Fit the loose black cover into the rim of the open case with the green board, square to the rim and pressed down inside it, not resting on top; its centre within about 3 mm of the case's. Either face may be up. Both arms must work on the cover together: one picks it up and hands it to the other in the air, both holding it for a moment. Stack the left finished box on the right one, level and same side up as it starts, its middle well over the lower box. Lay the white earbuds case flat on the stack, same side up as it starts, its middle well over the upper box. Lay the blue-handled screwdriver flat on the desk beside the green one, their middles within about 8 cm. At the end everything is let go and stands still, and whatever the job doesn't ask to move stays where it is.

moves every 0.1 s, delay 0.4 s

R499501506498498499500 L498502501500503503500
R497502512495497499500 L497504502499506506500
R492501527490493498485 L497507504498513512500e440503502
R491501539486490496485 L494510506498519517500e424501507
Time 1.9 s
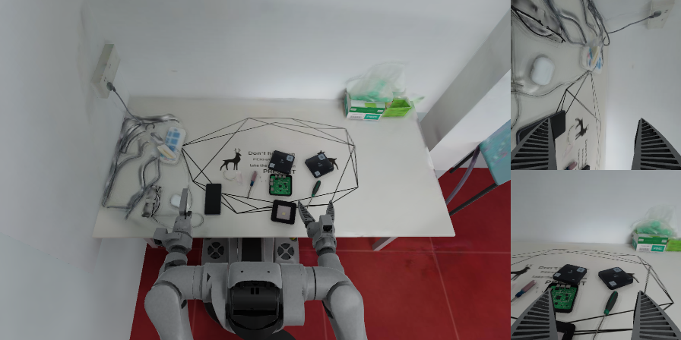C561 R569793380498537593600499503118e572758217 L439794379498536593498407536119e452756215

R489499551483487494479e567587685 L494513507498521519493
R488497560480484492486e609534702 L496513507497522519493
R489497569476480488480e637476708 L495512507497522519494
R494492578472477484486e644425715 L495513507497522520500
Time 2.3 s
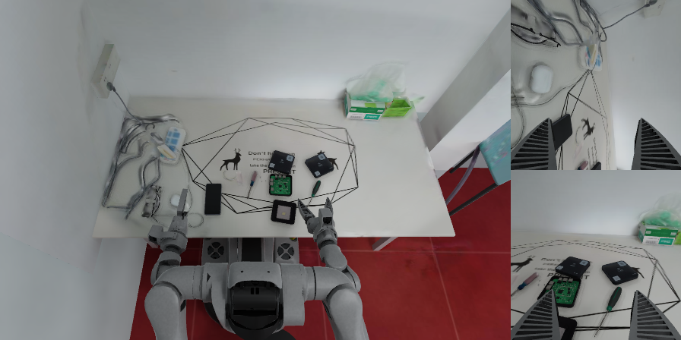C561 R567797386492548587600499509103e578772232 L434796380506538592519409536119e437756217

R497492583468478481480e629389718 L495512507498522520495
R513492587466483478487e591378717 L494512506498522520500
R527493586469495477486e563367692 L491514505497522520494
R532495584471504477492e540360668 L491514505497522520500
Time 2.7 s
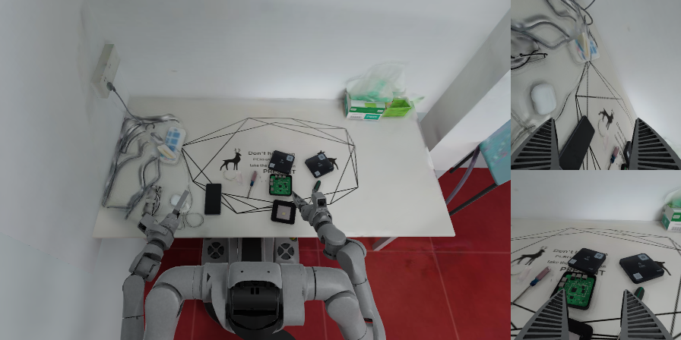C561 R552803397477559577597507524074e593785268 L430802382521546586553421529109e412753224

R530498575475515479493e530352640 L491514506497522520495
R526502567479523481500e518347621 L490513506497521520500
R523507558484531482500e509341606 L489513506497521521495
R519512550488538483500e493331598 L490513505497521520500
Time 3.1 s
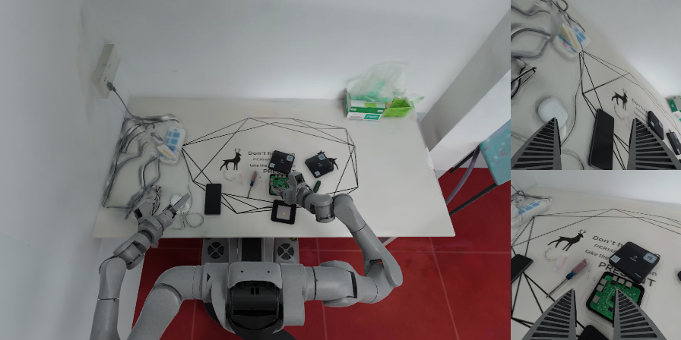C561 R530808408462574556588509547052e609774308 L426807384531556577580440511101e394747237

R517518544491543483500e474332593 L490513506497521520494
R518524542495546482500e451336590 L489514506497521520500
R527529543499548480500e436350581 L490514506497520519495
R537531548504547479500e424368570 L491516504497519519500
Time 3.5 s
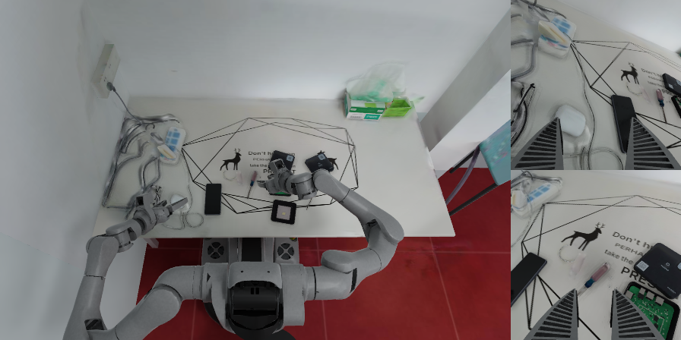C561 R511810412463582544587514548050e608755334 L421813386534569564593466487095e383738252

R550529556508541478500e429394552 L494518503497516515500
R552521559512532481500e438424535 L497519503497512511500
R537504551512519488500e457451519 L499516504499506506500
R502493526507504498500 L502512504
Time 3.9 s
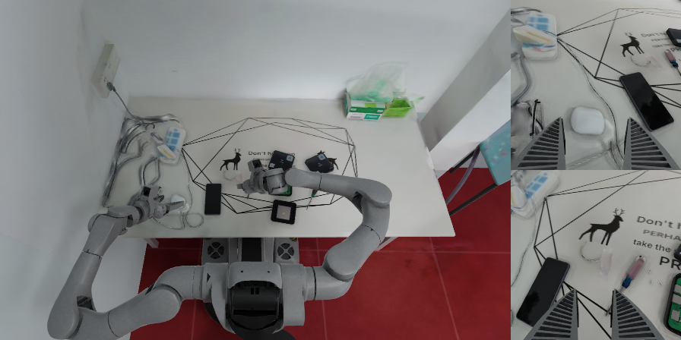C561 R493818407472589537595519526050e598734353 L416819389530580553592492461088e377729266

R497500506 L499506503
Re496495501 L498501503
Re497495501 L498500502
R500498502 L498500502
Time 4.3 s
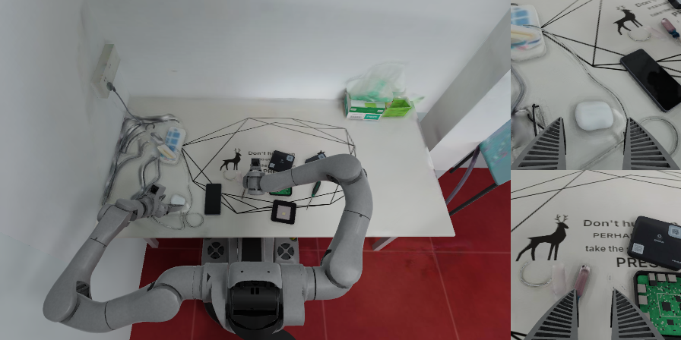C561 R507825422499587550600501500050e582714363 L416825389527584548587499451088e375724274

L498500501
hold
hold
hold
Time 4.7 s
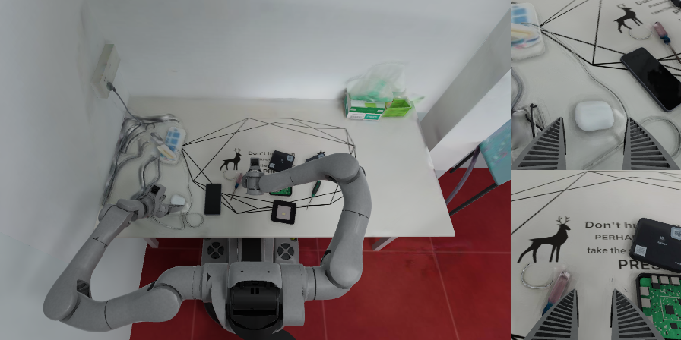C561 R506825422499587550600501500050e581713364 L416826390527584548587499451088e375724274

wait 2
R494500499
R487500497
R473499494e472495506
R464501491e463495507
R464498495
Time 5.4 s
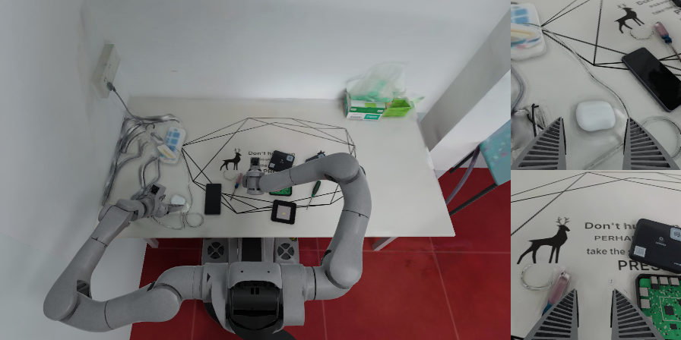C561 R506825422499587550600501500050e579712364 L415826390527583548587500452088e375724274

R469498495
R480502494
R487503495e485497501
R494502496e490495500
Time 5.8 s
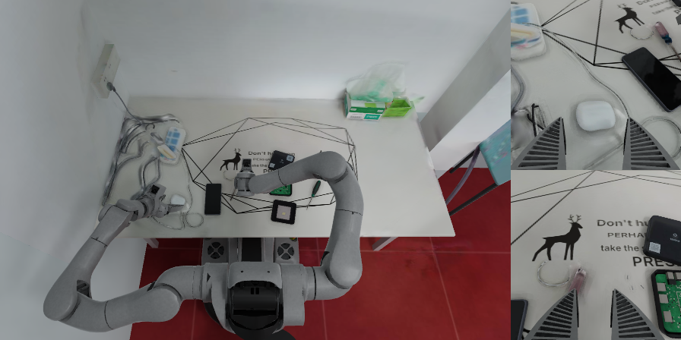C561 R495824420499586550600501499050e570712366 L415826390527584548587500452088e375724274

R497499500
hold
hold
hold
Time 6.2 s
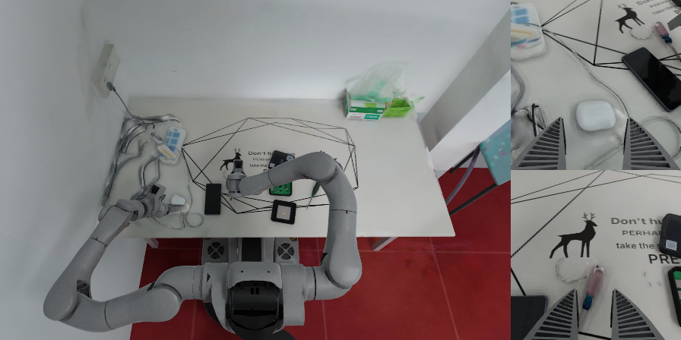C561 R489825419499587550600501500050e564712366 L415826390527583548587500452088e375724274

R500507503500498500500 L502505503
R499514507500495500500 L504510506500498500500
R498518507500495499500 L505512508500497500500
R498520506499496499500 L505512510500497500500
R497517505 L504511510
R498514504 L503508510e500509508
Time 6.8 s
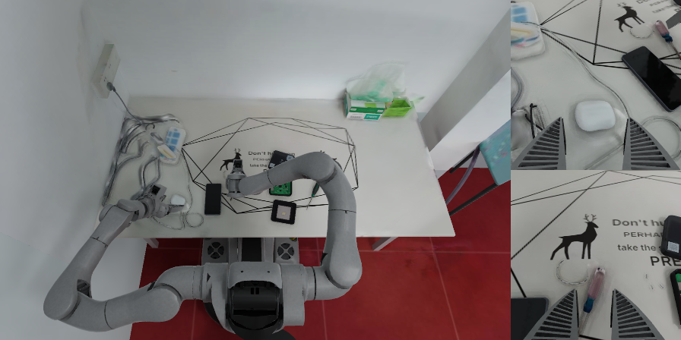C561 R489827421498586550600502502050e563712366 L416828390526584548588500453088e375725276

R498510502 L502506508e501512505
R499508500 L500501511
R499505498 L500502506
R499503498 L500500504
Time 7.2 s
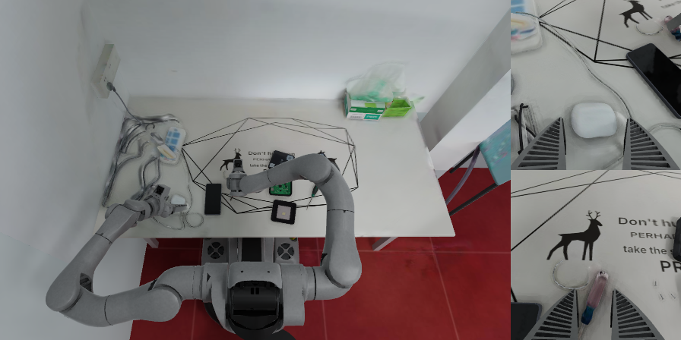C561 R489833424497587550600501504050e563715367 L419835392525584548589499455088e375725280

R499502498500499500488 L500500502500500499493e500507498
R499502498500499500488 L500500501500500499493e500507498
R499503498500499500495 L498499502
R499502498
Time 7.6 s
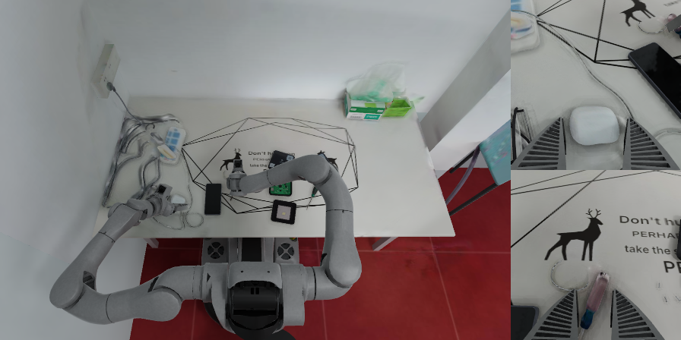C561 R489834425497587550600501505050e562717367 L419835395525584549589500455088e375728282

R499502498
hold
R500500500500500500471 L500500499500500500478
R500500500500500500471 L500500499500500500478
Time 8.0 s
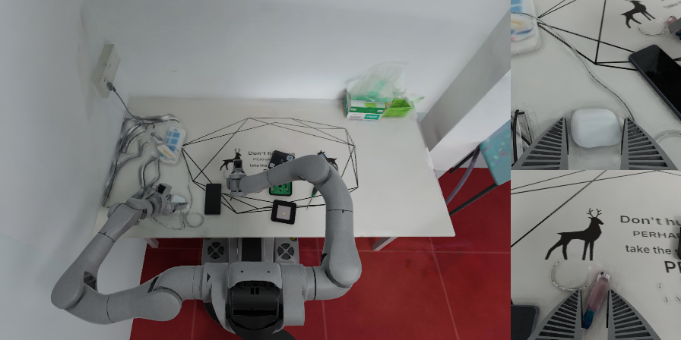C561 R488835424497587550600501505037e562717367 L418835396526583549589499455081e375729282

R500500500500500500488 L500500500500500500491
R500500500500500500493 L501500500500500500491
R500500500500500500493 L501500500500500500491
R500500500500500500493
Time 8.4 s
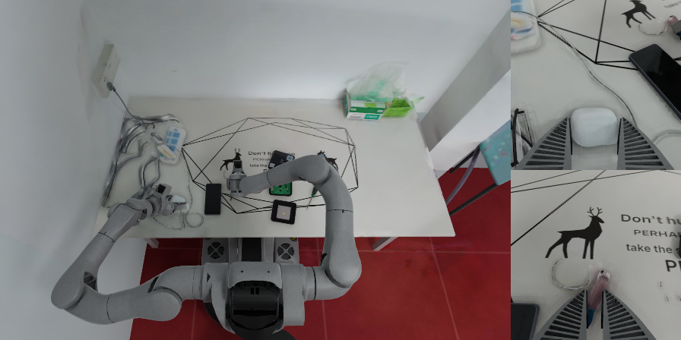C561 R488835424496587550600501505016e562717367 L418835395526583549589499455069e375729282

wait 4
R500491500 L500490500
R500482500 L500481500
R505470500 L510473503500501500490
R513464498500502500490 L520470505
R535474495500506500490 L537478518501503501490e501491530
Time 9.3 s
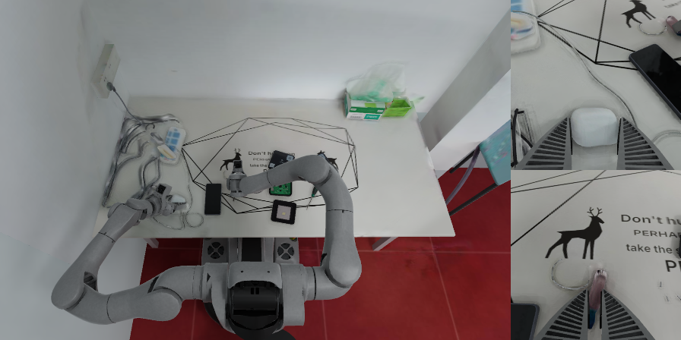C561 R489835424496587550600501506016e563715366 L418834396525583549589499455069e375729282

R553487493501508500490 L552491527501505501490e504477551
R563496491500509500490 L556486538503506501490
R562495492501509500490 L552479547505505502490
R561494493501509501490 L561475553506505501490e511554558
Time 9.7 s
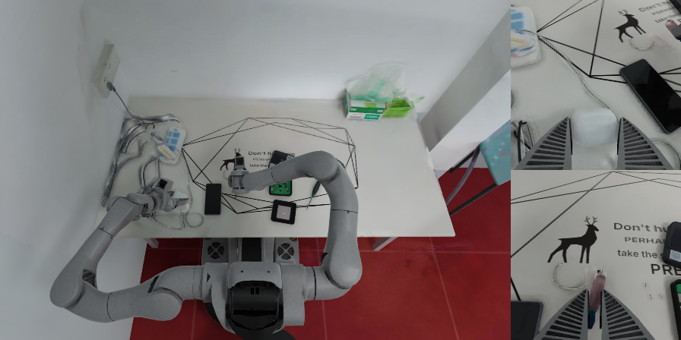C561 R494824422497587550600501503016e570709365 L427827396527585546589497454069e376726286

R560494493501509501490 L579475556506506500490e521568570
R560494493501509501490 L598474558505509499490e533563583
R559494493501509501490 L603471559506511499490e543546588
R559494493501509501490 L598471556506510499490e548527582
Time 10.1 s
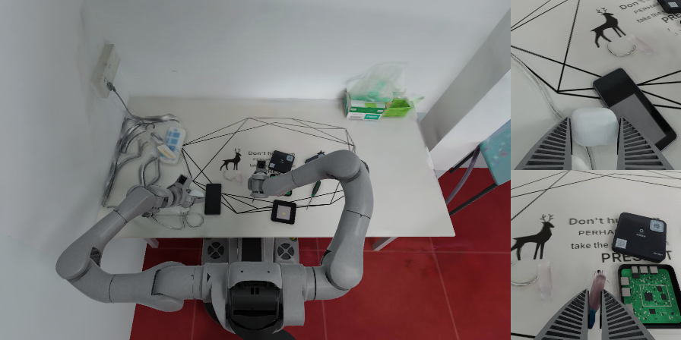C561 R521825417504587549600500491016e586704361 L442830402527586544587498451068e379728305

R559493493501509501490 L580473548505506498490
R559493494501509501490e530483470 L565486538502504498490
R558493494502509501490e528483468 L565492532501505499490
R557492495502509501490 L564493531501505499490e545486545
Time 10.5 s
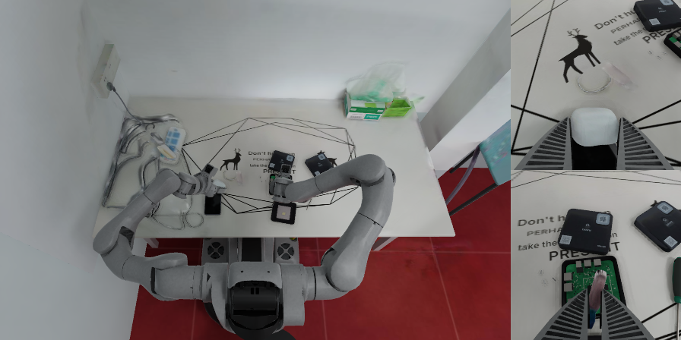C561 R546825412510587548598500479016e602700352 L475827418531585543581499442068e390745328

R557492495502509501490 L566493530501505499490e546478542
R552495495501508501490 L562487538502503498490
R548497496501507501490 L564488535502504498490
R532508501502504500490e517514477 L564492531501504499490
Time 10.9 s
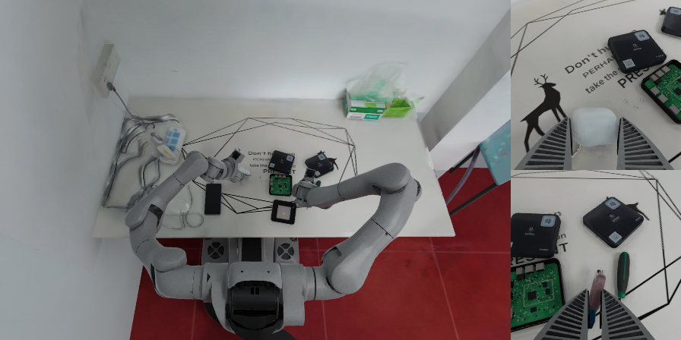C561 R572825406517587546594500466016e614695339 L500827429535585540577499436068e409747348

R515519503 L563492529501504499490e561467523
R507522498 L553493525501503498490e554468516
R502516500 L543492525502502498490
R500510502e503515499 L526500516
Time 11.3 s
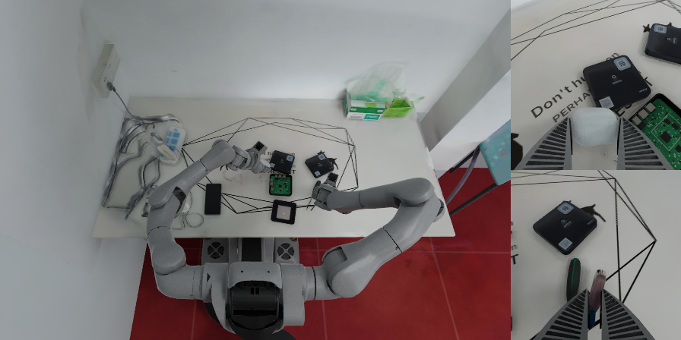C561 R591826404520586546591501458016e622695328 L524826442537584539573500432068e430738361

R500507502e504515496 L514507508
R501506499 L504510504
R501504500 L502508502
L501506501
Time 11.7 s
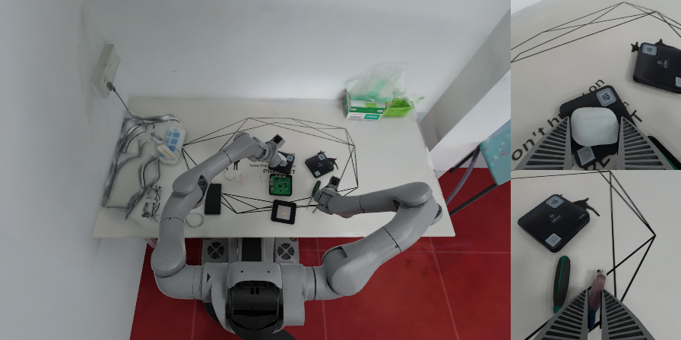C561 R592832404520586546591501458016e624701327 L541826449539584538571499429068e447730366

Re503508495 L501504501
R499499502e503507495 L500503501
L500502501
hold
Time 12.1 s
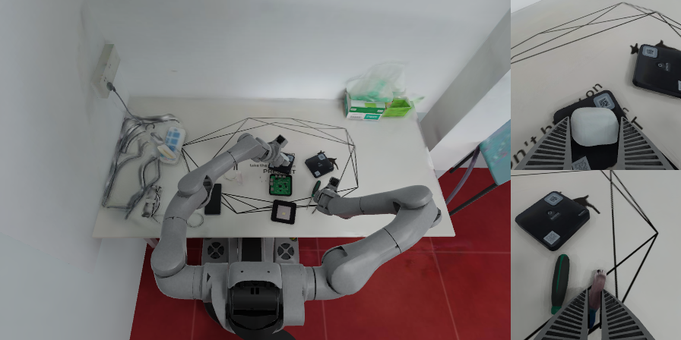C561 R593835403521587545590501457016e625704326 L542829450539584538571499429068e451730366

hold
hold
hold
hold
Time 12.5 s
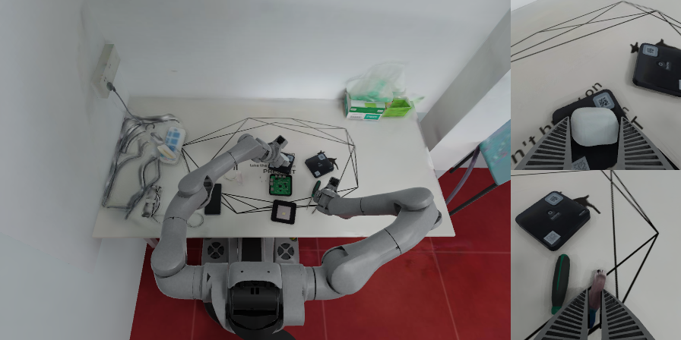C561 R592834404521587546590501457016e625705325 L542829450539584538571499429068e451730366

hold
hold
R500500500500501500518 L500500500500501500520
R500500500500501500518 L500500500500501500520
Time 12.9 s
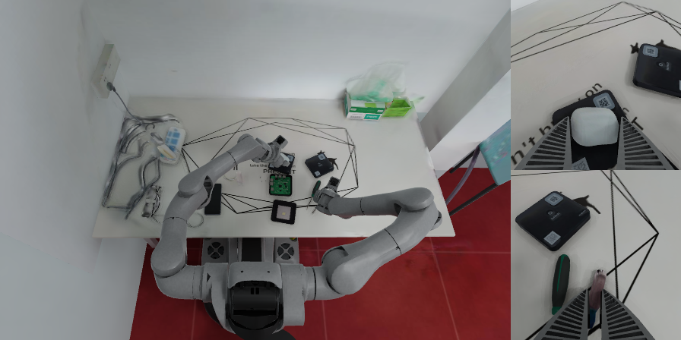C561 R592834404521587546590501457016e625705325 L542829450540583539571499429068e451730366

R501500500500501500515 L500498501500500500514
hold
hold
hold
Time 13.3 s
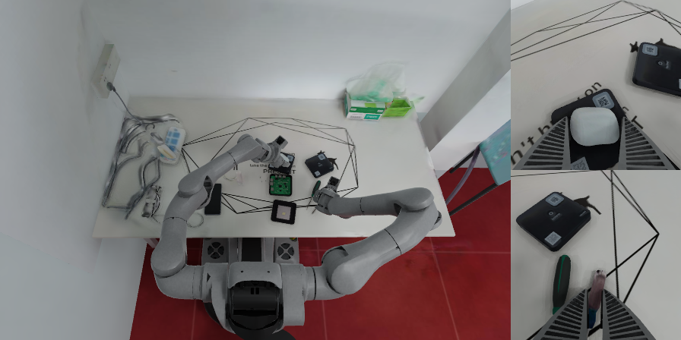C561 R592834404521587546590501457030e625706325 L542830450540583538570499429084e451730366

hold
R500492499 L500491499
R500484500 L500481499
R495472503500499500505 L493470494500503500500
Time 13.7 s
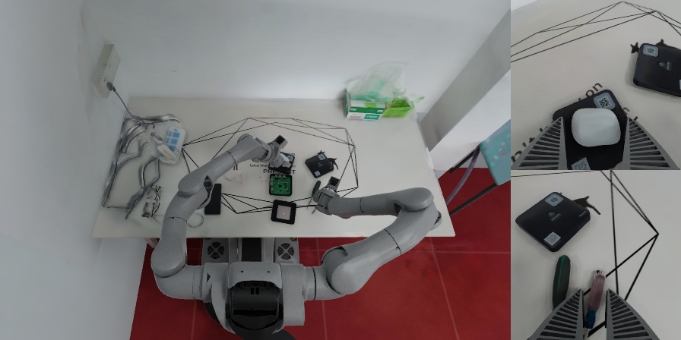C561 R592834404521586546590501457032e626705325 L542829450540583538570499429086e451729366

R491463506501499500505e504490487 L485464489501506500500
R474474519504497499519e494500512 L465475478501513498509
R456487532506496499518 L450489467501519497509
R453503528504497497526 L438496465502520497511
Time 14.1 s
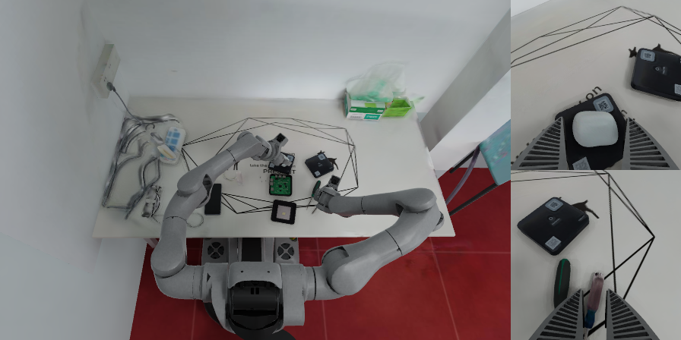C561 R592828404521586545590501456034e625704326 L542822449541583537569499428086e445728366

R455508526504497496519 L440493466502521497507
R454509527504496496526 L441493466502521497510
R453507529504496497519e452505546 L442491466502520496507
R452506531505497497526e449504542 L443491465502520496510
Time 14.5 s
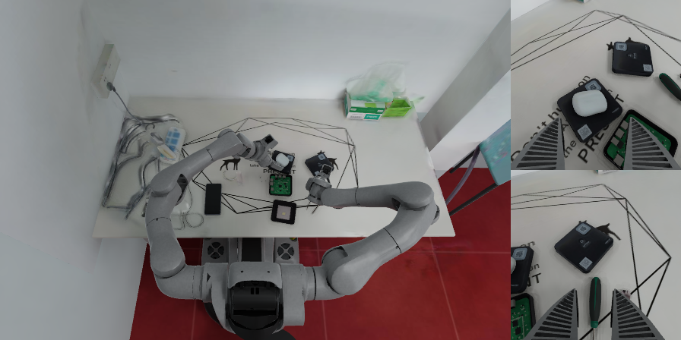C561 R578819417521582553591503459059e619703334 L526816436552581527549497413096e424724362

R448501536507496497519 L444492464502520496507
R453504531505496497524 L447493465502520496509
R459506528504497497516 L449494466501519496507
R471512522503497498514e462508516 L456496472501515497508
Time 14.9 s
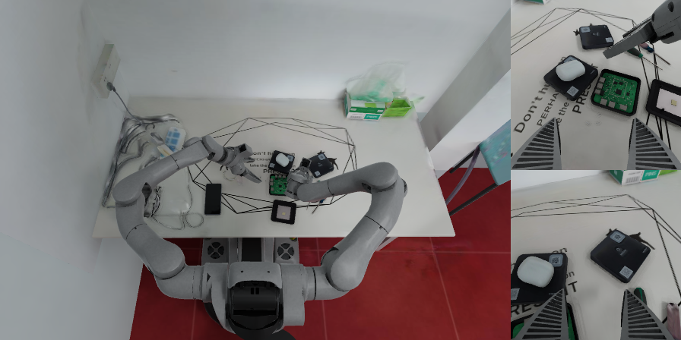C561 R559820430522577560593502463091e603707352 L504814421562578510519497402106e402719351

R480518516502498498508e468506511 L464499477501512498505
R490512512502498499505 L476501484500509499500
R497512505 L485502490500505499500
R502508502e493498502 L493502494
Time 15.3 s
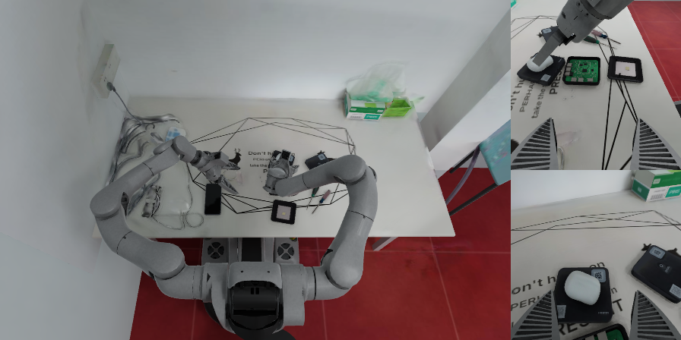C561 R543822442522572566594502466115e587712361 L484811407566575494492499400116e392717341

R500504501e493496502 L497502496
R498497503 L498502497
R500497502 L499502497
R500497502 L499502497
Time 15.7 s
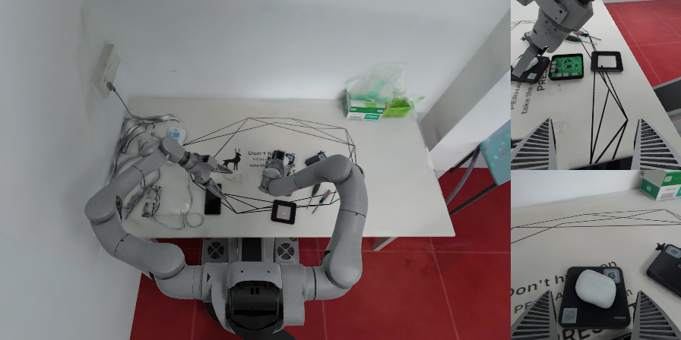C561 R541827445522571566594501467118e581713364 L478810403567573489484500401117e389717338

R500497502 L500502497
L500502498
hold
hold
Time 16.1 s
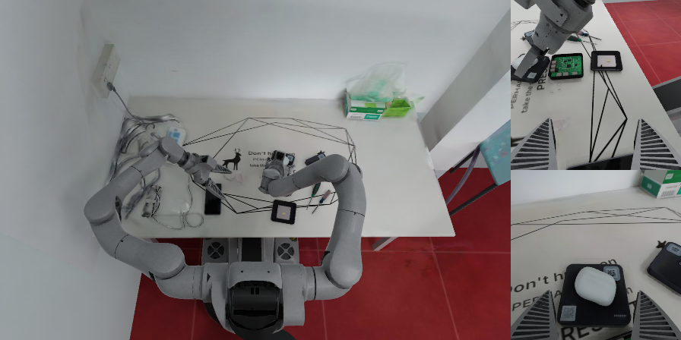C561 R541827446522571567594501467118e580713364 L477810403567573489484500401117e389717338

hold
hold
R501506505
R503511511
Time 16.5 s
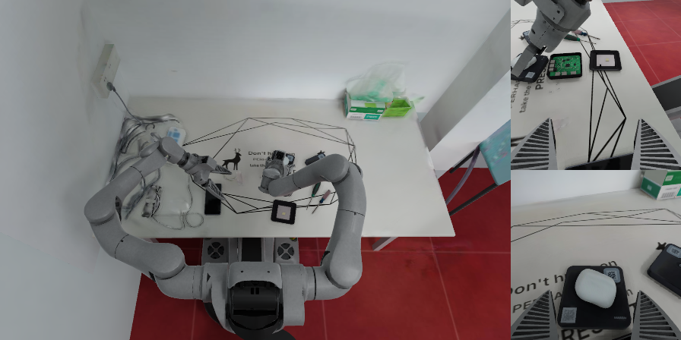C561 R541826446522571567595501467118e580713364 L477811403567573489484500401117e389717338

R505516512
R505517511
R504515508
R504514506
R503511503
R502508501
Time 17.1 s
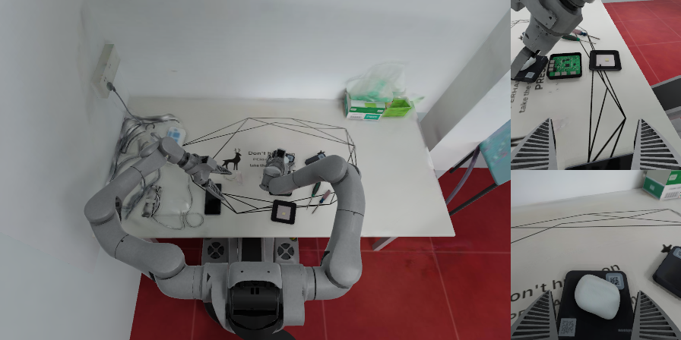C561 R542830452522570568595502468118e580716364 L477811402567573488483500401117e389717338

R501505499
R501504498
R500504498499500500482
R500504498499500500482
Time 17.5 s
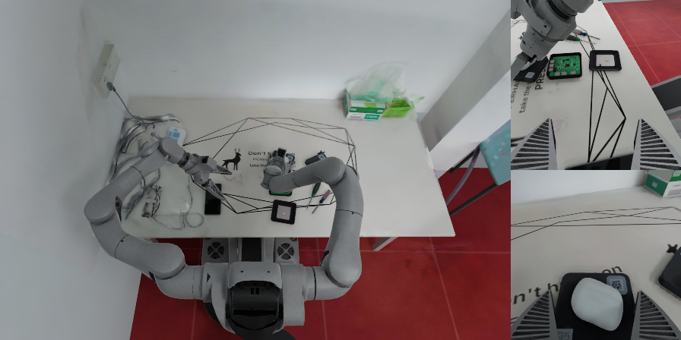C561 R543833454522570568595502468118e579718364 L477811402567573488483500401117e389717338

R500504498499500500491
R500504498499500500492
R500504497499500500492
R500504497
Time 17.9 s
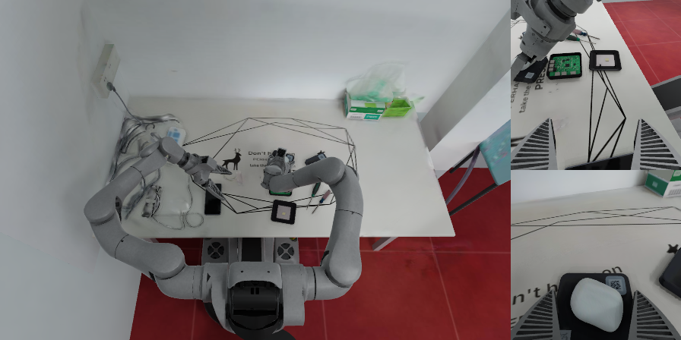C561 R543833454522570568595502468109e579719364 L477811402567573488483500401117e389717338

R500504497
R500504497
R500504497
R500504497
R500504497e496499501
R500504497e496499501
R500500500500500500490
R500500500
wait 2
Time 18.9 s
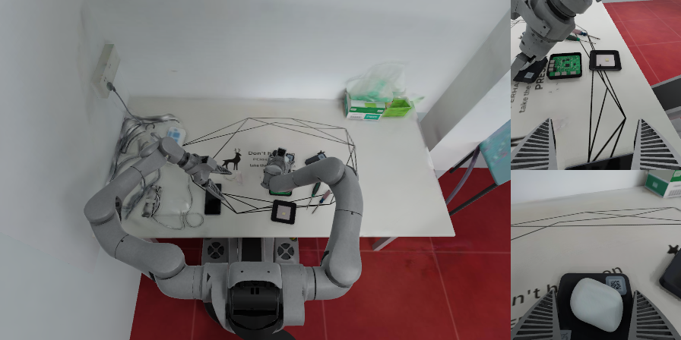C561 R543833454522570568595502468108e579719364 L477811402567573488483500401117e389717338

hold
R501494500 L503500499
R501489500 L506501498
R501483501 L515503495
R501481502 L522505493
R509481501500496500490 L530506490
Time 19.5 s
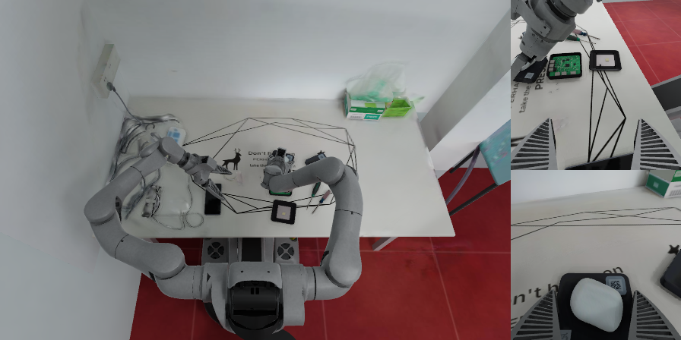C561 R543833454522570568595502468108e579717364 L477811402567573488483500401117e389717338

R517481500500491500490 L535506489
R530486501501485500490 L538506487
R535490501501481500490 L538507487
R539493499500481501490 L538507487
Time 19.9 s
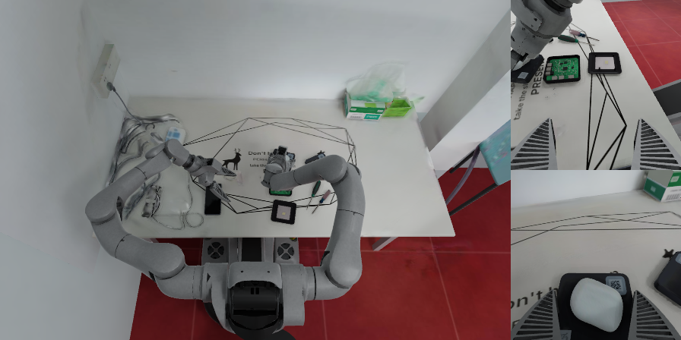C561 R544827453520571568595501470108e583712363 L485813400567574489483500401117e390718339

R538491500501481501490e551488463 L538507486
R539491501501481500490e550496460 L538507486
R544495499500482500490 L538507486
R545494501500482500490 L538507486
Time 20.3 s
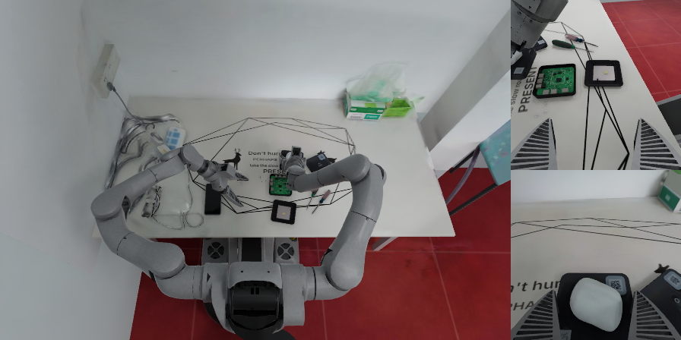C561 R558826452503571570600501495108e599704354 L500816396567574489483500401117e393720343

R542492503501482500490e530509465 L537507486
R537492503502484500490e527518468 L533508487
R539497500501487500490 L530509488
R527500501500491500490 L524510490
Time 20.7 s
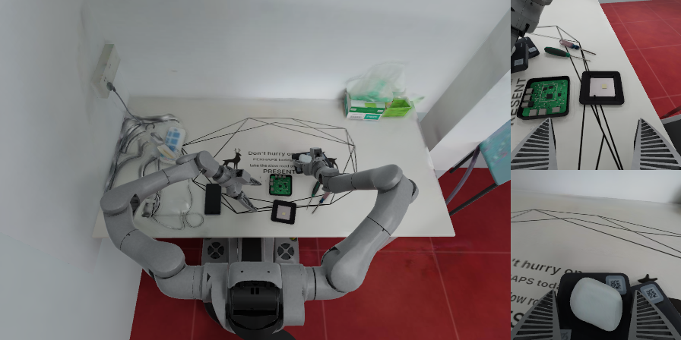C561 R573826450482572567597501524108e615702340 L515819391567574489484500401117e398722348

R518505501500495499490e508518490 L520511491
R508508499e508521490 L512512495
R508511497 L507512497e506513502
R504508498 L504509500e504511500
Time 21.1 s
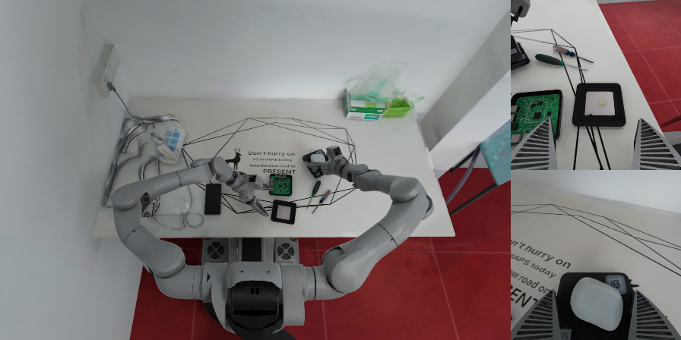C561 R585824450468571563590502544108e622706332 L526822387567574489483500401117e404726352

R501503501 L501508498
R500499503e504512493 L500504500
R501498503e504511493
R506504498
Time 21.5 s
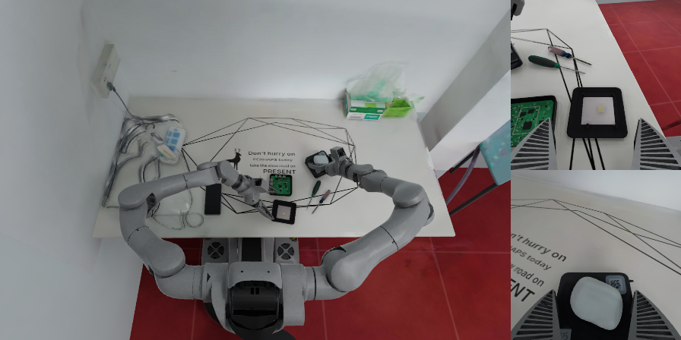C561 R587827449467571562589501546108e624711329 L530826386567573488483500401117e406729354

R503502500
R502500501
R502499502
R501499501
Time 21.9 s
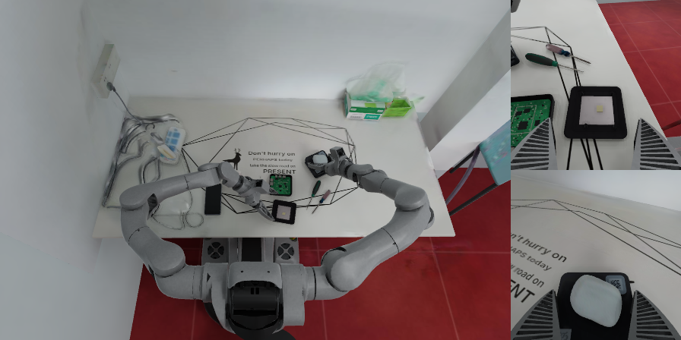C561 R587827450467571562589501546108e625713328 L531827386567573488483500401117e407730354

hold
hold
hold
hold
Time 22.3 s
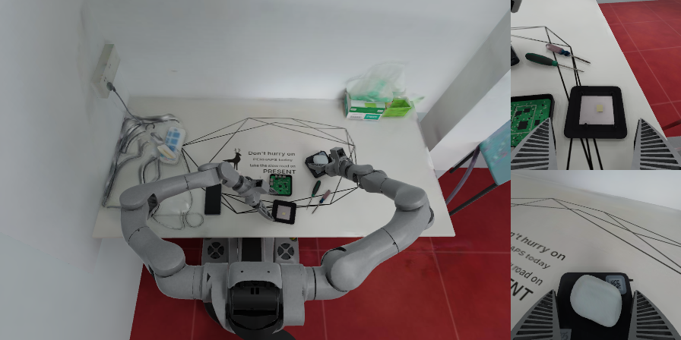C561 R587827450467571562589501546108e625713328 L530827386567573488483499401117e407730354

hold
hold
hold
hold
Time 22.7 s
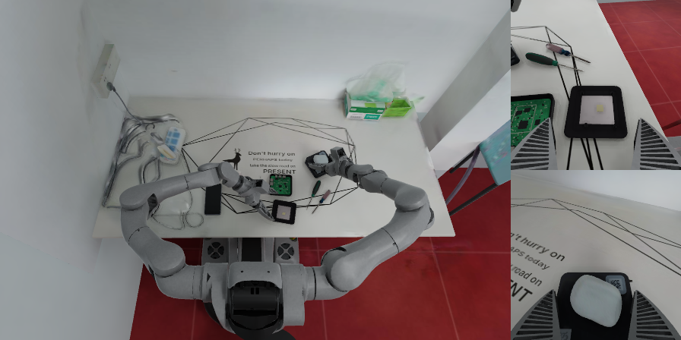C561 R587827450467571563589501546108e625713328 L530827386567573488483499401117e407731354

R500500500500500500514 L505506499
R500500500500500500512 L510512498
R500490500500500500510 L512515496
R501480500e507504486 L513515496
R502468501e509503481 L512512496
R506466498 L511510496
R502470501 L508506497
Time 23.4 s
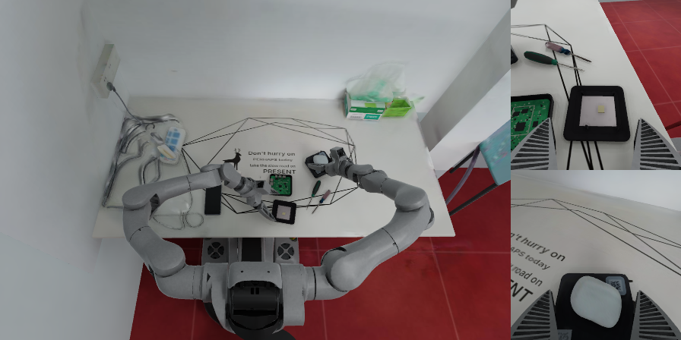C561 R587826450467571562589501546118e625713326 L533831386567574489484500401117e409732355

R500478502 L506504498
R501491500 L503501499
R501497499e501503497 L502500499
Re501504498
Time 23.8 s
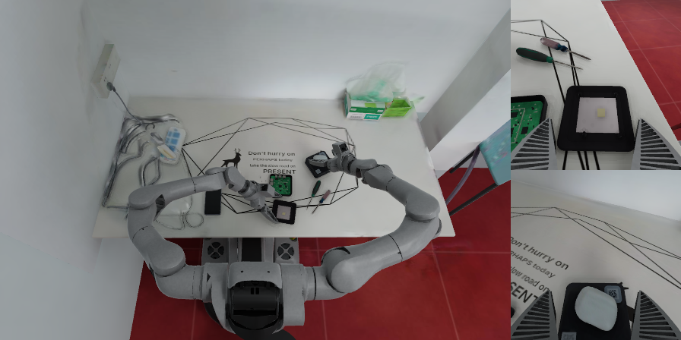C561 R587813450467571563589501546118e628713322 L537835385566574489484499401117e412735356

R500503498
R500503498
L501500499500501500476
L501500499500501500476
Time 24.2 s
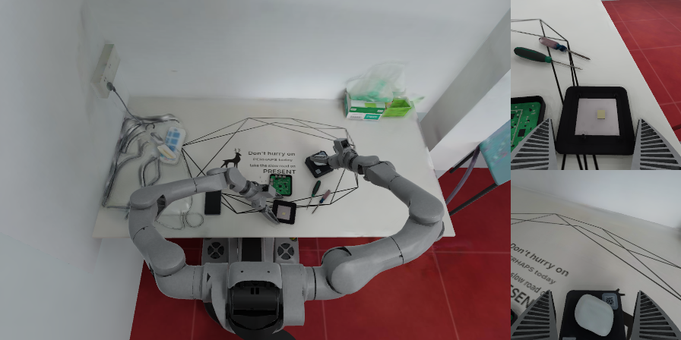C561 R588811451467570563589500546118e628712320 L537836385566574488484499401117e413736356

L500499500500501500489
L500499500500501500490
L500499500500500500490
hold
